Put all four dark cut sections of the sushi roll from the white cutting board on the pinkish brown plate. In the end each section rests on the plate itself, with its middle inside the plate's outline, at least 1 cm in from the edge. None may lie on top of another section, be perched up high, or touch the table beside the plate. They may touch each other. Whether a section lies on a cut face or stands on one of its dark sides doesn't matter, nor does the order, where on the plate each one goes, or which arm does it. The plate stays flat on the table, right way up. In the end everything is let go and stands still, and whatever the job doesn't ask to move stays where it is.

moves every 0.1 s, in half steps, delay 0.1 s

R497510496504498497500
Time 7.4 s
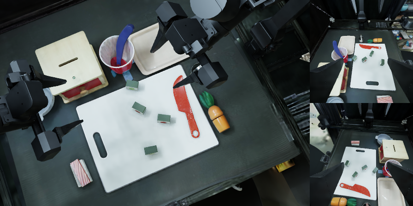C577 R502642300439567457444502583087 L457641286572561534545498410087

R489536486515490492500
R483572473531478484500
R478606464544466476500
R484630458551458470500
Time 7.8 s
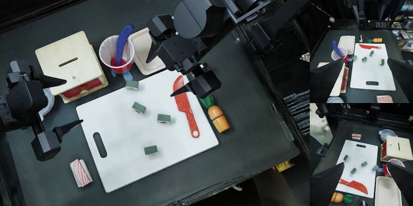C577 R499654295452580463433494574087 L457641286572561534545498410086

R491646457555450468500
R501652464555444463500
R512650472550444460500
R522638480543446461500
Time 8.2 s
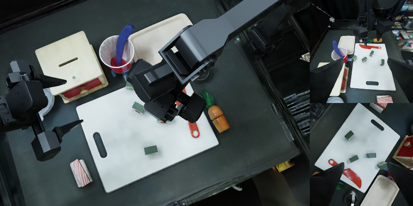C577 R501685288487598484409495541087 L457641286572561534545498410086

R525616486535452467500
R522586493525462474500
R514552498515478483500
R505520498505492494500
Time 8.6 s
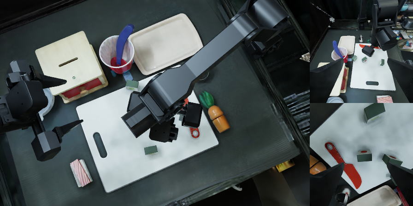C577 R506703287508600501401508515087 L457641286572561534545498410086

R500504500
hold
hold
hold
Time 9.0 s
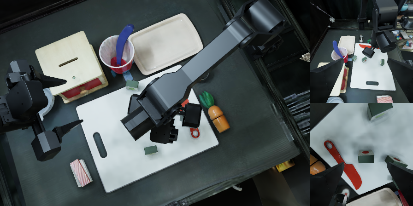C577 R506704287509600501402509515087 L457641286572561534545498410086

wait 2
R498512499500496500471
R496524498500490500471
R496530500500488500485
R498530499500494500507
R498530499
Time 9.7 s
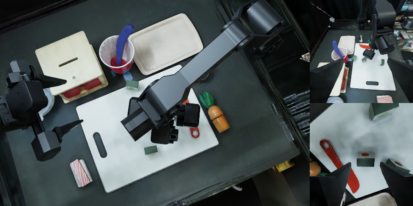C577 R505708287509600501401509508058 L457641286572561534545498410086

R500532500
R500526500
R500518500501500498489
R500512500501500498489
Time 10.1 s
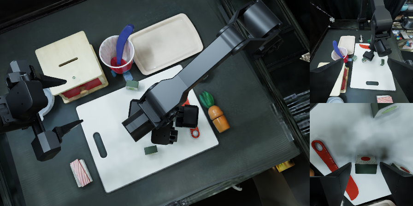C577 R505713287509600502401509509050 L457641286572561534545498410086

R500508500500500500478
R500502500500500500485
R502502501500500500490
R500500500500500500493
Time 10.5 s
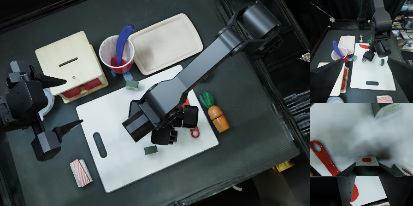C577 R505714287509600502401509509035 L457641286572561534545498410086

R500502500500500500493
R500500500500500500493
R502476501
R500450500
R497434514500510500490
R495432527499522502490
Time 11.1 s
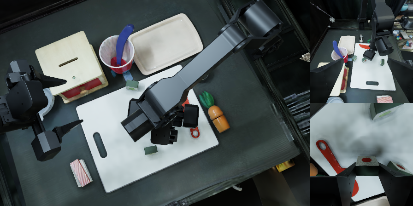C577 R505706287510600502401509510035 L457641286572561534545498410086

R491438556500534500504
R486442579500538500500
R490466554500524500500
R496488516499508502500
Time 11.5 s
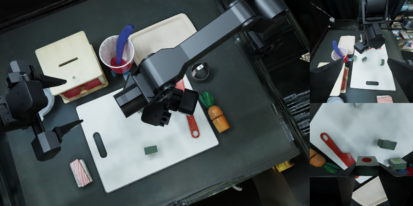C577 R503695300509600500406509533035 L457641286572561534545498410086

R502502496
hold
hold
hold
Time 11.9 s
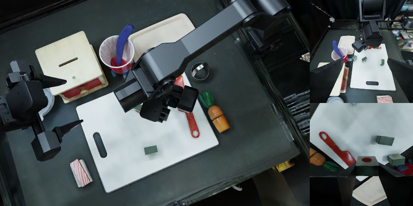C577 R503696299509600500406508532035 L457641286572561534545498410086

hold
R500500513500504500500
R500500552500518500500
R506500598500536500500
R518506635501552498500
R538512653500560500500
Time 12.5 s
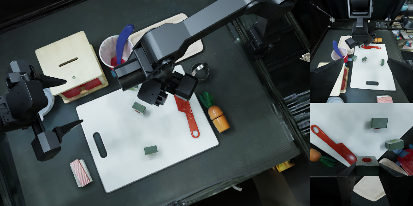C577 R505695316509600498415508552035 L457641286572561534545498410086

R558518654500564500500
R571522636500562500500
R574526608500556500500
R565524579500544500500
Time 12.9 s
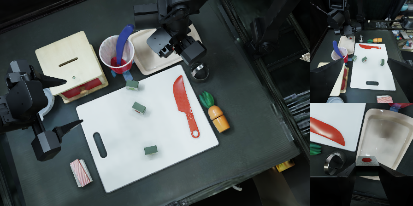C577 R518699344507600495444508583035 L457641286572561534545498410086

R544518545500526500500
R519508516500510500500
hold
hold
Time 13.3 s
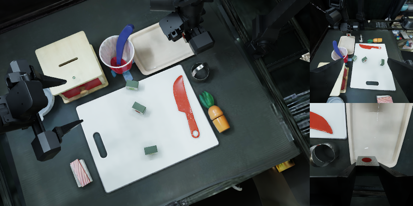C577 R524701349506600495455508589035 L457641286572561534545498410086

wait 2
R500512500
R500524500
R502530501
R502530501500502500500
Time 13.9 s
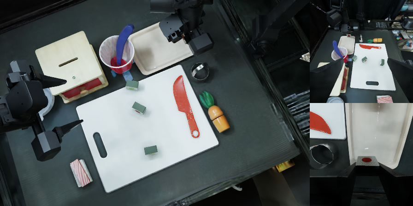C577 R524704349506600495454508589035 L457641286572561534545498410086

R502530501
R501520503
R502522501
R503528499
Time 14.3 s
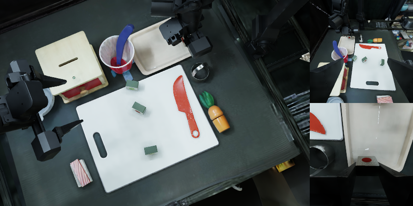C577 R524709349506600495456507589035 L457641286572561534545498410086

R500520500
R500512500
R500508500
R502506501500500500517
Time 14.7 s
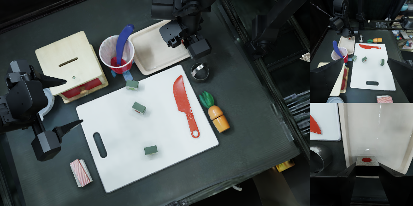C577 R524712349506600495455507589035 L457641286572561534545498410086

R500502500500500500517
R500500500501500498511
hold
hold
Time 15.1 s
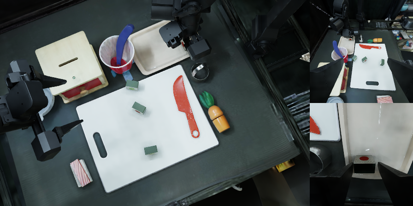C577 R524712349506600495455508589050 L457641286572561534545498410086

hold
hold
R503476499
R500448500
R493434487500490500508
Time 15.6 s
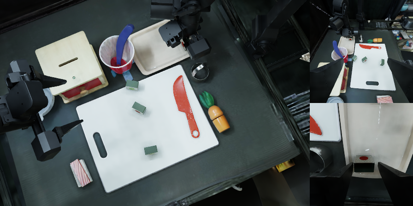C577 R524708349506600495455508589050 L457641286572561534545498410086

R483434476499478502508
R468438454499468502500
R454444436500462500500
R469468455500476500500
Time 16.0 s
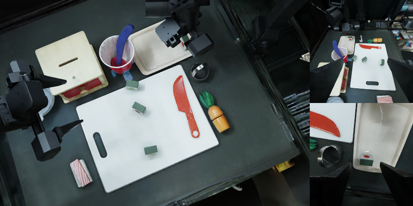C577 R518696341507600496439508579058 L457641286572561534545498410086

R489490486500492500500
hold
hold
hold
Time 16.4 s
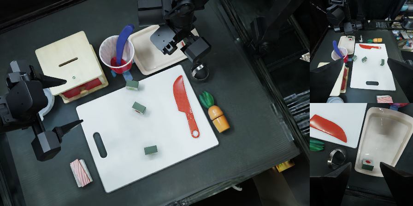C577 R517694339507600496436508576058 L457641286572561534545498410086

hold
R493498496
R477496484500498500500
R457494466500494500500
R437496447500488500500
R423500431500486500500
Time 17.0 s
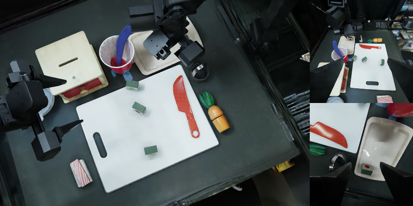C577 R509694333508600496432508573058 L457641286572561534545498410086

R420508416499486502500
R423516401500486500500
R429524393500484500500
R442532391500484500500
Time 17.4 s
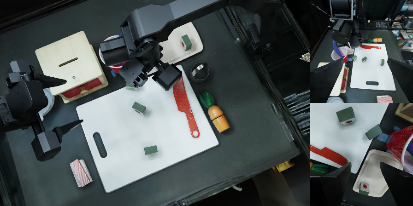C577 R493698314508600497425508566058 L457641286572561534545498410086

R454534397500486500500
R467534411500488500500
R480526431500490500500
R490516459
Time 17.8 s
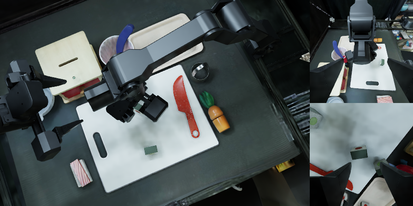C577 R486705296508600499419508558058 L457641286572561534545498410086

R498506483
hold
hold
hold
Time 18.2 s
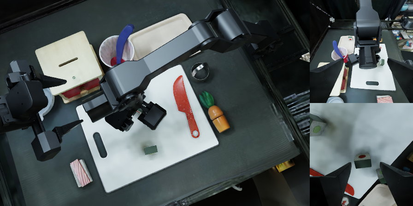C577 R485706294509600499419508558058 L457641286572561534545498410086

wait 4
R508510502500484500500
R513518505500470500500
R512516504500476500500
R504516502500492500500
R500522500
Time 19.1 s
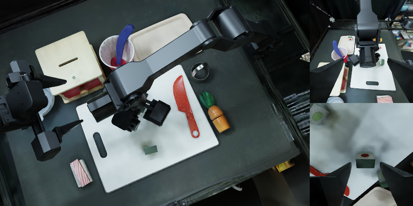C577 R487709295509600499412508546058 L457641286572561534545498410086

R500528500
R500524500
R500514500499500502489
R502510501500500500489
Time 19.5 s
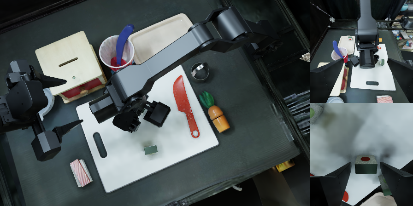C577 R487714295509600499412508547049 L457641286572561534545498410086

R500506500500500500479
R498500499500500500484
R500498500500500500490
R500498500499500502494
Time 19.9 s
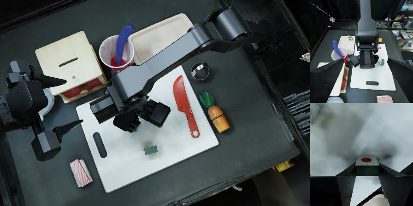C577 R487714295509600499412508547035 L457641286572561534545498410086

R502500501500500500494
R500500500500500500494
R498472499500500500504
R500448500
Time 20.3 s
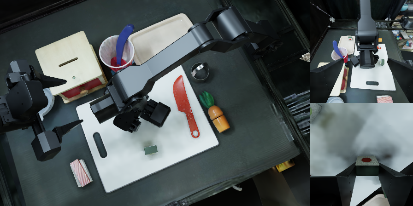C577 R487713295508600499412508547035 L457641286572561534545498410086

R513434509500512500500
R526434520499524502500
R552436538499534502500
R574436557500540500500
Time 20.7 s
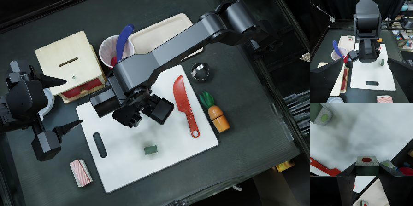C577 R492699299508600498419508558035 L457641286572561534545498410086

R581440560501540498500
R577442556500540500500
R546466533500524500500
R515488510500508500500
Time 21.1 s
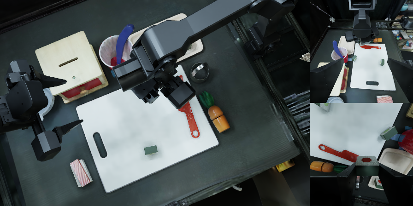C577 R506688309508600497437507577035 L457641286572561534545498410086

hold
hold
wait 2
R501506512500502500500
R498512542499508502500
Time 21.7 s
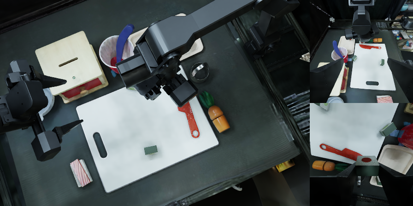C577 R507688309508600498437507577035 L457641286572561534545498410086

R500522579500514500500
R507532607500518500500
R521542621500520500500
R531544618499520502500
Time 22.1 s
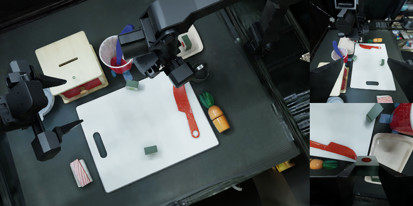C577 R509694329508600496446507584035 L457641286572561534545498410086

R539540603499520502500
R538534578500516500500
R527522548500510500500
R510508519
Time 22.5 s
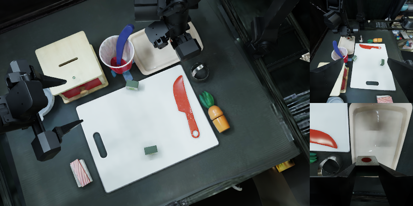C577 R516701345507600495456508589035 L457641286572561534545498410086

hold
hold
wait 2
R501506498
R501510498
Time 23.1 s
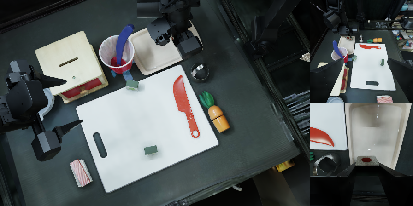C577 R516701346507600495456508589035 L457641286572561534545498410086

R501520498
R500526500
R500530500
R500530500
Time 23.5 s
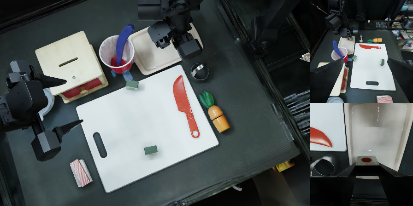C577 R516706345506600495456508589035 L457641286572561534545498410086

R500532500
R500532500
R499524502
R500514500
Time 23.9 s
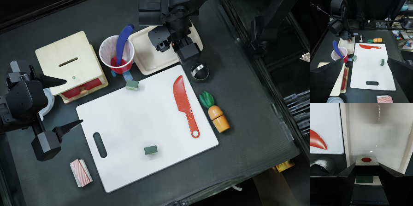C577 R516711345506600495456508589035 L457641286572561534545498410086

R500510500
R500506500500500500517
R500502500500500500517
R500502500500500500511
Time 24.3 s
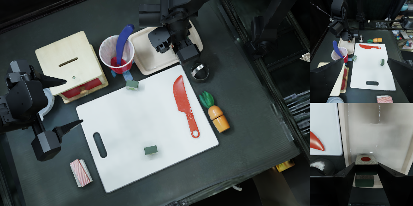C577 R516712346506600495456508589055 L457641286572561534545498410086

hold
hold
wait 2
R500474500
R502448501
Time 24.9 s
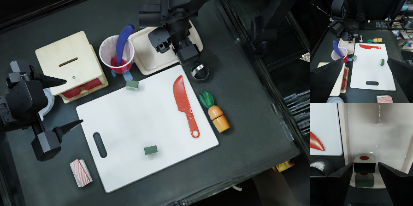C577 R516711346505600495456507589050 L457641286572561534545498410086

R490434488500488500508
R482434479500478500508
R462438456501466503500
R451444438501462503500
